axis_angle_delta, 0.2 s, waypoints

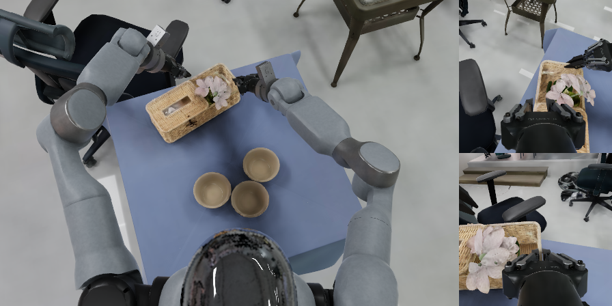R 757 25 83, 58 51 -64, 60 -79 -8, 8. L 734 183 151, 34 -40 -85, -70 -71 6, 27. Camera -28 8 1307, 38 2 -92, 4 -100 -1

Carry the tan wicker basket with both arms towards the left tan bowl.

right position: -0.3 0.8 -0.1; rotation: -0.01 0.03 1.00 4.0; gripper: 0.0
left position: 0.7 -0.4 -1.1; rotation: 0.18 -0.78 0.60 0.5; gripper: 2.7
